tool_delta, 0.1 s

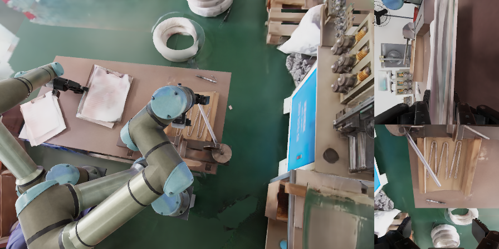R -71 710 354, 7 88 48, -98 -1 17, 88. L -716 1062 606, 94 30 -19, -29 95 6, 32. Camera 1130, -11 94 33, 99 11 0

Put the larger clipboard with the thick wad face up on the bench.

R500500500 L501509508483500499539
